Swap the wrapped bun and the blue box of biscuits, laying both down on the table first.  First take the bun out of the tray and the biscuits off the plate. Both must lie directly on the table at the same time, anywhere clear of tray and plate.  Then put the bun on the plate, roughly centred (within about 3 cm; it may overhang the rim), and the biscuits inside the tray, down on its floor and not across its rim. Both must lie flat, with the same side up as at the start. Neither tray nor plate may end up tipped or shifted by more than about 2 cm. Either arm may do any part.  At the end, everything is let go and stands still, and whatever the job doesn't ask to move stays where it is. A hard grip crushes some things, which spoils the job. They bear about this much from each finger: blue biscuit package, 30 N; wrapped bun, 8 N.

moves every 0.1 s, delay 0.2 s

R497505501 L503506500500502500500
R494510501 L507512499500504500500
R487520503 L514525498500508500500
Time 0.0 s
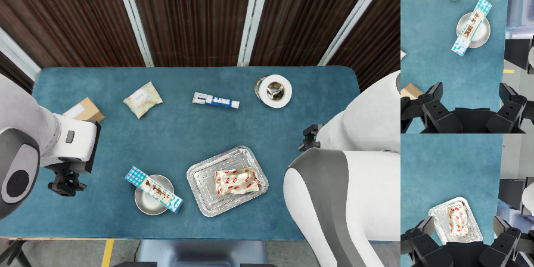C567 R557635280502600502499502400085e552551160 L431635283498600499495499400085e427550165

R480531504 L521537497500513500500
R477536504 L523542497500514499500
R474541504498500501500 L526546496499515499500
R473542505 L526547496499516499500
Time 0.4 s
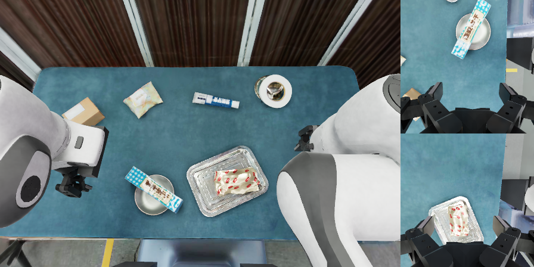C567 R554639281502600503500503400085e552550162 L434641282498600500487500401085e426550166

R471544506 L528548496499516499500
R477535505 L522538497499513499500
R476536504 L522539497499513499500
R476537505 L522540497499514498500
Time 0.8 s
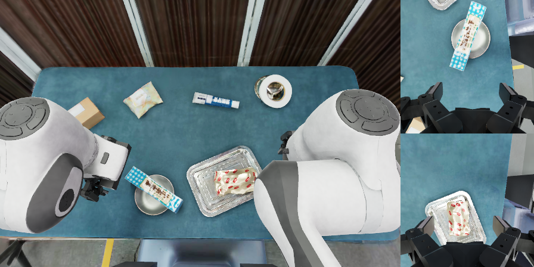C567 R547650282502600502502502400085e552548168 L441653281498600501473500404085e425548170

R473541505499501502500 L525545497499516498500
R477535503 L520538496498513498500
R478537503 L519541496498513499500
R478539504 L518544497499514499500
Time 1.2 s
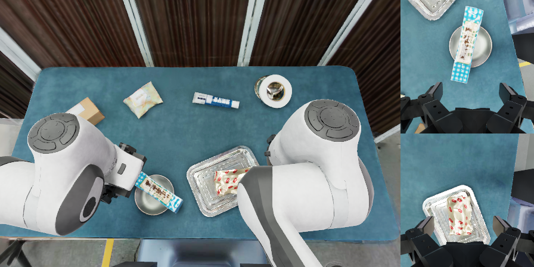C567 R541659284502600502502502400085e552546175 L447663281499600501461501408085e425546177

R475544504 L520549497499515499500
R479537502 L516541496498512499500
R480541502498501501500 L513540496498508499500
R482542502 L510537498498505499500
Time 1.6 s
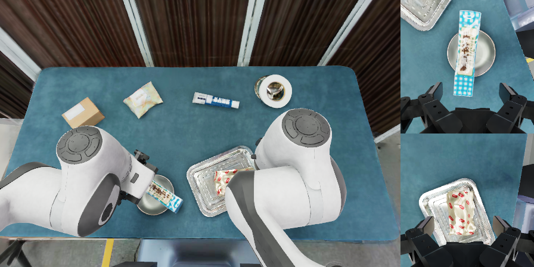C567 R535669285501600502503502400085e551543185 L451675281499600502449501414085e426543188

R482543502 L509536498499504499500
R484538500 L507531497498503499500
R487534500 L506525497498502499500
R490530500 L505519498
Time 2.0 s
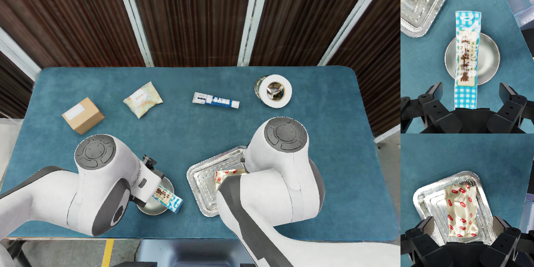C567 R532677286501600502503502400085e550543194 L453683281500600501447501415085e428543196

R492526500 L505515498
R493523500 L505512499
R494520499 L504510499
R495518499 L504510498
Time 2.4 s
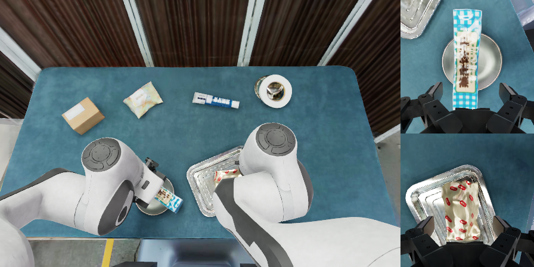C567 R530684286500600501503501400085e549543202 L453686280500600501447500415085e430542201

R496517500 L504508498
R497517500 L504507498
R498517500 L504506498
R498514499 L504506498
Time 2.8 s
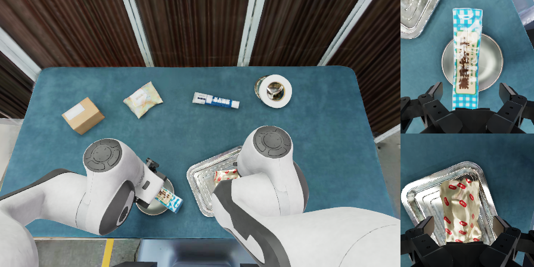C567 R529687286500600501502501400085e549543206 L453687280500600501447500415085e430542203

R498511499 L504505499
R499508500 L503505499
R499506500 L502504499
R499506500 L501502500
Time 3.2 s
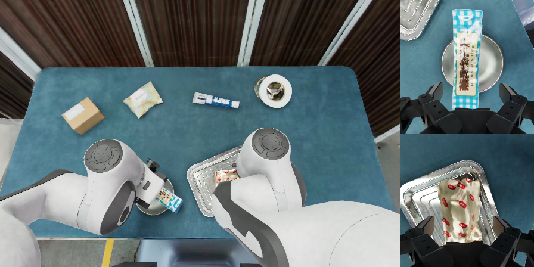C567 R529689286500600501502501400085e548543208 L454688280500600500446500416085e430542204

R499505500
R500504500
R500502500
R501501501
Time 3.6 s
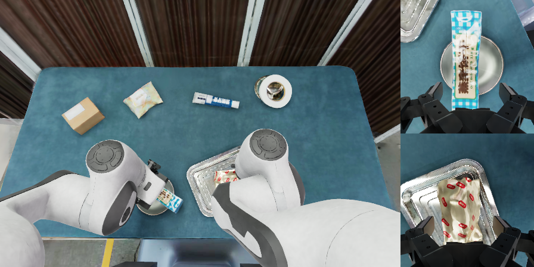C567 R529690286500600501502501400085e548543209 L454689280500600500446500416085e431543205

hold
R501499502
hold
hold
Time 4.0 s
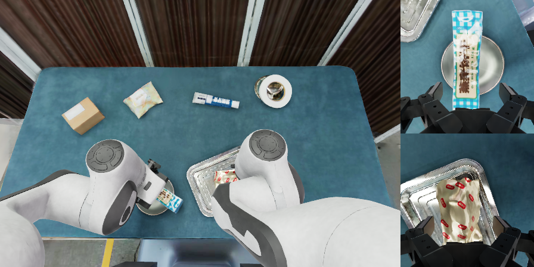C567 R529691286500600501501501400085e548544210 L454689280501600500446500416085e431543205

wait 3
R500505504
R499510510
R499521511 L505503502500501501500
R499531510 L510505505
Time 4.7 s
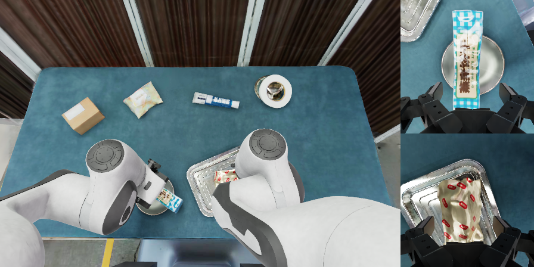C567 R529691287501600501502501400085e548544212 L454689280501600500446500416085e431543205

R499533506 L512517505
R499532503 L511529505500501500500
R500527502 L508535503
R501522501 L505536502
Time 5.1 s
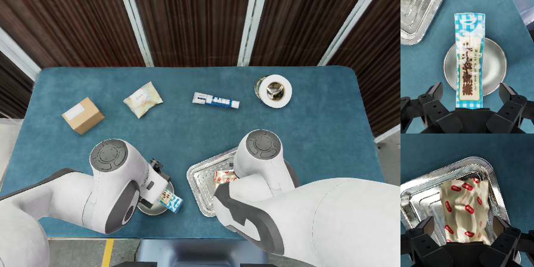C567 R529699288501600501502501400085e548546221 L456691281501600501444501417085e432543208

R502518499 L503530500
R502516496 L502523499
R502510497 L502515500
R501506498 L502509501
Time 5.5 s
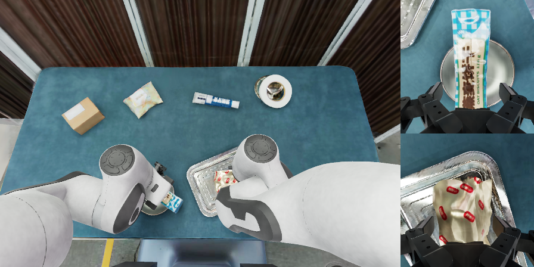C567 R529705288500600500502500400085e548549228 L457699280501600499444500417085e435545218

R501503498 L502504502
L502502502
L502502502501499501460
L501502501501499501460
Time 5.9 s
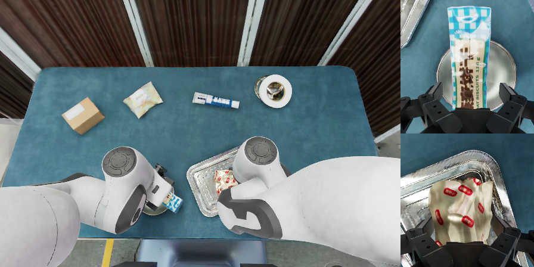C567 R529706288500600500502500400085e548549230 L457701280501600499444500417083e436545221

L501502501500499501461
L500502500500500500470
L500501500500500500479
L500500500500500500488
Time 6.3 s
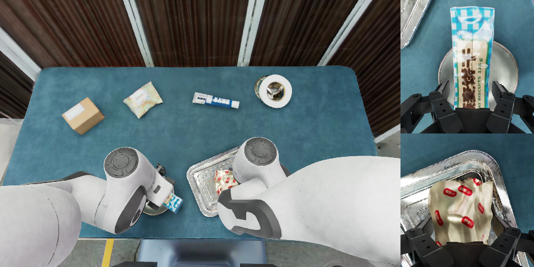C567 R529706287500600500501500400085e548549230 L457701280500600500444500417051e436546221

hold
hold
hold
hold
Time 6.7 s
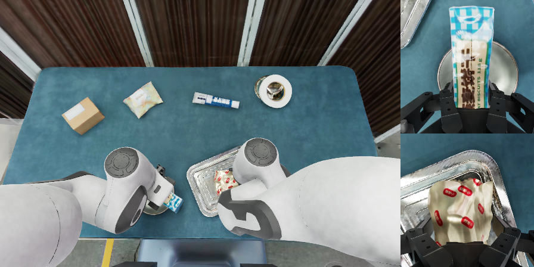C567 R529706287500600500501500400084e548549230 L457701280500600500444500417043e436546221

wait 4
R500499500499500500494 L499494500
R500499500499500500494 L499489500
R500495500 L499477500
R500492499 L499466499
R500492499 L499467498
R500484500 L499469498
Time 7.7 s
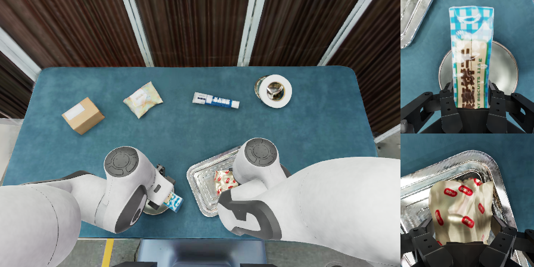C567 R529706287500600501502501400079e548549229 L457698281500600500444500417043e435545218

R501477500 L499475496
R502475500 L499481494
R503474500 L499487493
R504476499 L499491492
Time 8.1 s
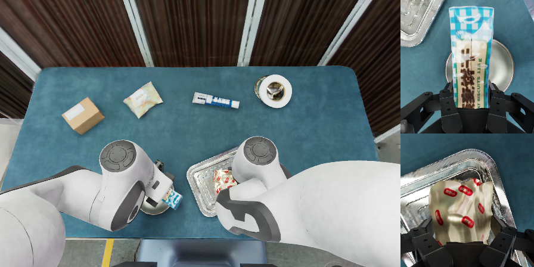C567 R528703288500600500500500400079e548548226 L457692282499600501444501417043e433543212

R504480497 L498493492
R504482497 L498495492
R503484496 L498495492
R503487497 L498495492
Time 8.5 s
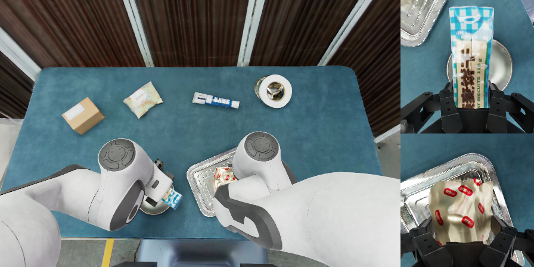C567 R529698288501600501500501400079e548546220 L457691282499600501444500417043e433543209

R502487497 L498495493
R502486497 L499496495
R502488497 L499497498
R502490497
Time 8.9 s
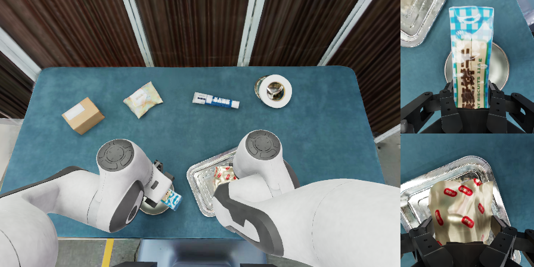C567 R529696288501600501500501400079e548545218 L457690281500600500445500416043e432543208

R502492497
R502494497
R501495498
R501497499
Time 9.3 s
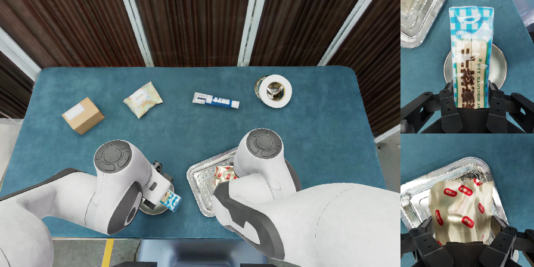C567 R529694288501600500500500400079e548545216 L457690280500600500444500417043e432543206

hold
hold
hold
hold
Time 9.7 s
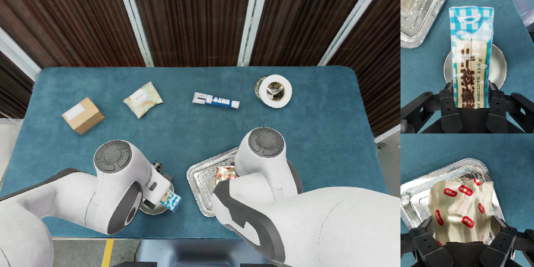C567 R529693287500600500502500400079e548544214 L457690280500600500444500417043e432543206

hold
hold
hold
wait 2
L501500502
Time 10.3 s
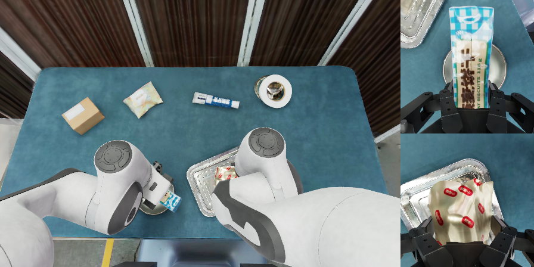C567 R529693287500600500502500400079e548544214 L457690280500600500444500417043e432543207

L501500502
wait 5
R497501505
R494501511500501500500
R487501524500503500500
R480501536500504500500
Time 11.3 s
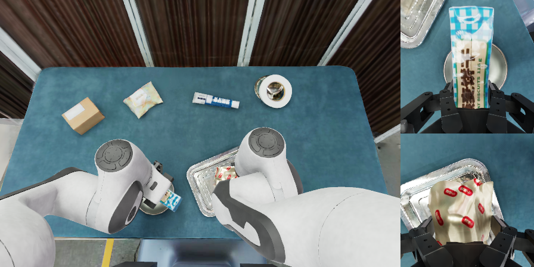C567 R529693287500600500502500400079e548545215 L457690280500600500444500417043e432543207

R481502535500504500500
R479503539499504499500
R478504541499505499500
R476504543499505499500
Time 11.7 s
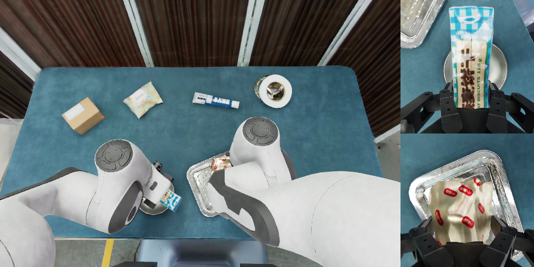C567 R525692296499600501499501400079e548546220 L457690280500600500444500417043e432543207

R473504546499506499500
R472505548499506498500
R473505548499506498500
R474505549499505498500
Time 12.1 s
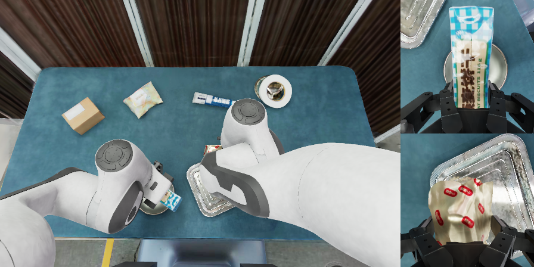C567 R517692309498600501494500400079e546550230 L457690280500600500444500417043e432543207

R476506550499505498500
R477506550500506498500
R478508551500506497500
R478511551500506497500
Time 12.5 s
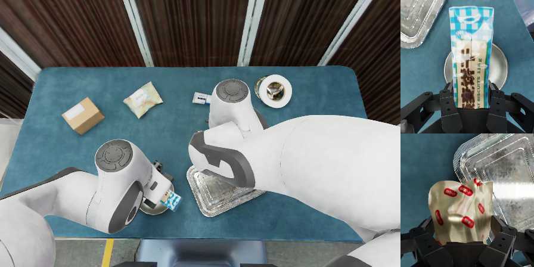C567 R510692320497600500490500400079e545554238 L457690280500600500444500417043e432543207

R478513551500505497500
R483512542500504497500
R487517535500503497500
R490520529500503496500
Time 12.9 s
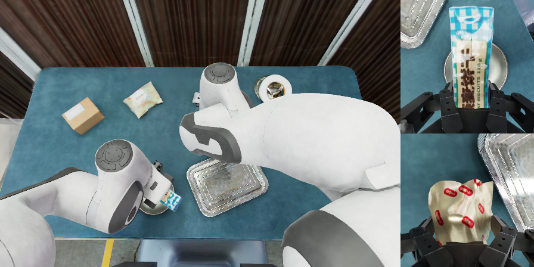C567 R504694332497600500486499401079e543560246 L457690280500600500444500417043e432543207

R492521524500503496500
R494519521501502496500
R496517516501502496500
R499514513501501497500
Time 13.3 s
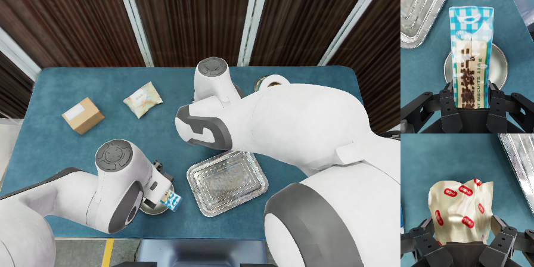C567 R501700337497600499484498401079e541565252 L457690280500600500444500417043e432543207

R500512511502501497500
R500510510502501497500
R501509508502501497500
R501509507503501497500
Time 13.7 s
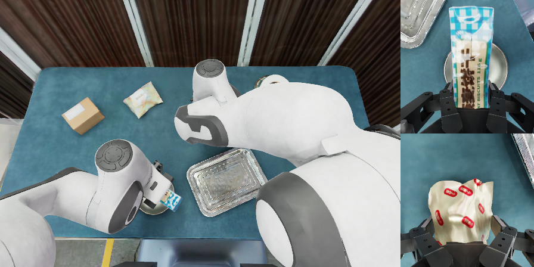C567 R501704338498600497484497401079e540569256 L457690280500600500444500417043e432543207

R501509506503501497500
R501506506503501497500
R500504507504501497500
R500502508504501497500
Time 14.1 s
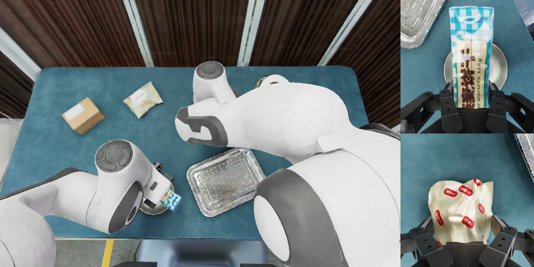C567 R501706338498600496484496401079e540570256 L457690280500600500444500417043e432543207

R500501508504501498500
R500500508504501498500
R500500508504501498500
R500501506503500498506
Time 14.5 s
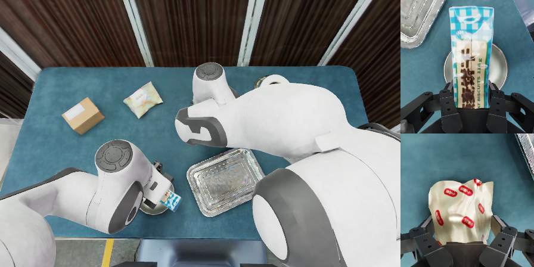C567 R501706338499600498483498401079e539570257 L457690280500600500444500417043e432543207

R499501504502500499506
R499501502
hold
hold
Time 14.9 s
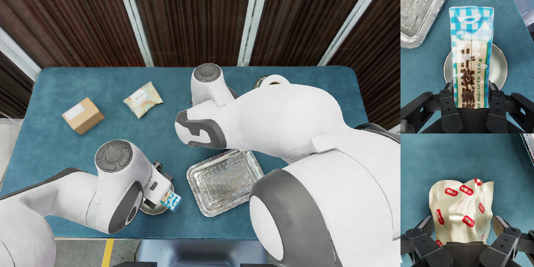C567 R501707339500600500483500401085e539570257 L457690280500600500444500417043e432543207

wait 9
R500494500
R501488500
R501475500 L500499507500498500500
R501462498 L500499513500496500500
R504450495 L501499526500493500500
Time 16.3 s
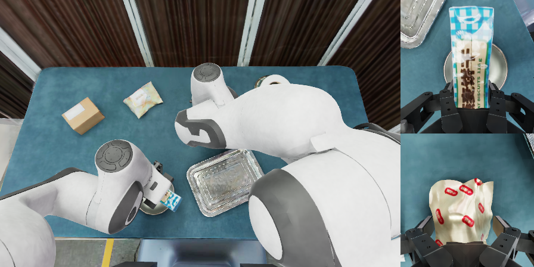C567 R501706341500600501483501401085e539569256 L457690280500600500445500417043e432543208

R507442491 L503500537500490500500
R509439488 L504502544499488500500
R520446483497500500500 L504504550498487501500
R530455479496499501500 L504506553497486501500
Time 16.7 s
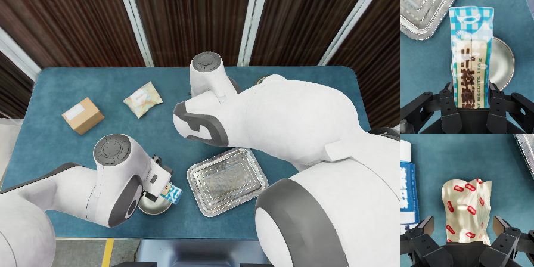C567 R502693343501600503483503402085e540565251 L457689287501600502452502412043e433543211

R538462475496499501500 L503507555497485501500
R531474475496498502500 L502507542496489501500
R533481474496498502500 L501509542496489502500
R534486472496498502500 L500511543496488502500
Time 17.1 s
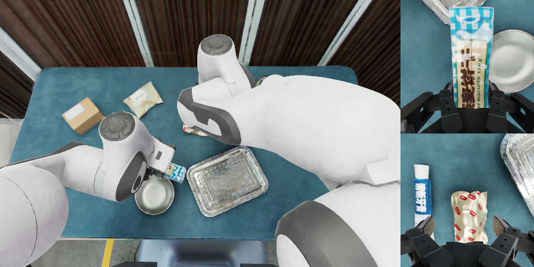C567 R512681342502600503482503402085e544558245 L459689302502600503467504406043e435546222

R539489471496498502500 L500512549497486502500
R535490473497498502500 L499511544497489502500
R538490474497498502500 L498518538496492502500
R540490474498498502500 L498524532496494502500
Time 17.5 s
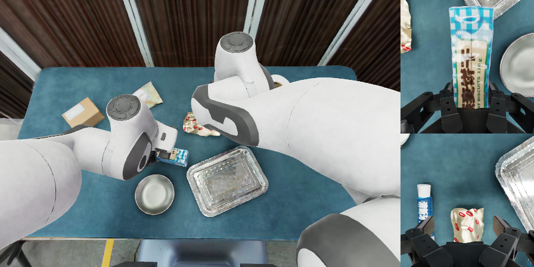C567 R522680339502600502482502402085e547555241 L461691313502600503478503402043e437549231

R544491474498498502500 L497528530496495502500
R534492476 L497524523497497502500
R535492476 L497521518498498502500
R535492477 L496519513
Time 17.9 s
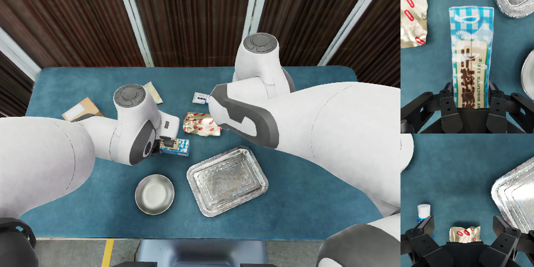C567 R533679337502600500482501402085e550553238 L461697319502600501483501401043e438553238

R536492477 L496517511
R531493479 L496514510
R527493480 L496512508
R522494481 L495510507
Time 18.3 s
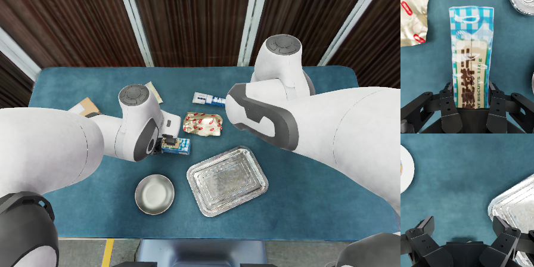C567 R544678334502600500482500402085e552552235 L461701320502600500484500401043e439555243

R518494482500499503500 L495508506
R515495483 L495507505
R512495484500499503500 L495506505
R509495485501498503500 L495506505
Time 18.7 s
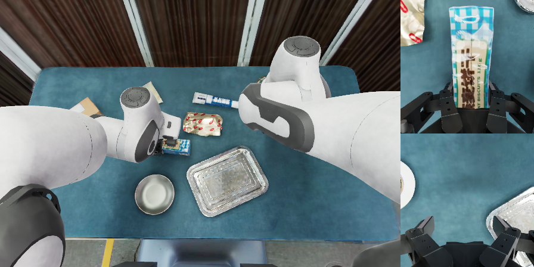C567 R551678332502600499482500402085e554551233 L461703320502600500484500401043e439557245

R505495486501498503500 L495505505
R504495486500498503500 L495504505
R505495486 L495503505
R506496486 L495503505
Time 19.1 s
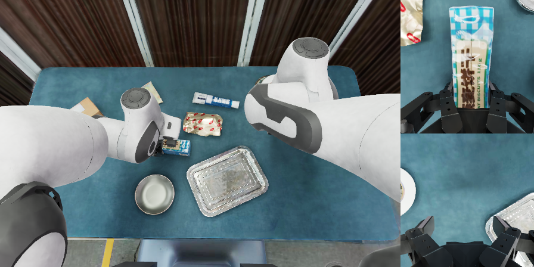C567 R554677331502600500482500402085e555550232 L461704320501600500484500401043e439557245

R506496486 L496502505
R503496486 L498502504
R501496487 L501501503
R498495487 L502501502500501500540
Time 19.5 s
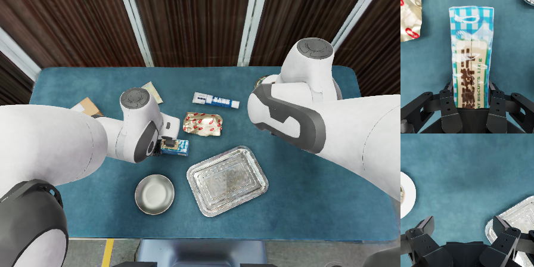C567 R557677331502600500482500402085e555550232 L459705321500600500484500401043e439557246

R498495487 L502500501500500500540
R498496487 L501500500500500500539
R498496487 L499500499499500500531
R498496489 L499501498499500500522
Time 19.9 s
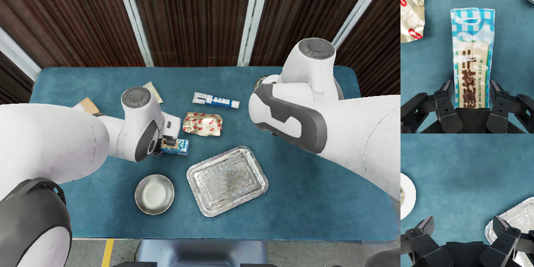C567 R557677330502600500482500402085e555550231 L460705322500600501484501401062e440558246

R499496492 L499501498499500500514
R500498496 L499501498499500500505
L499500498
hold
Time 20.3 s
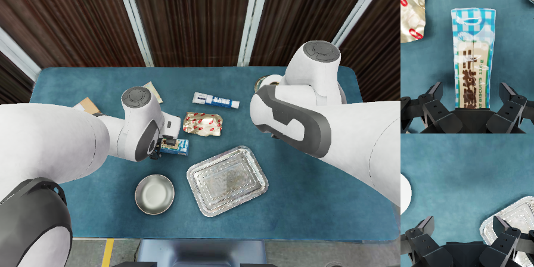C567 R556676327500600500484500401085e555549229 L460705322500600501484501401084e440558246

R499502502
R499502502
R499502502
R499502502
R499502503
R499502503
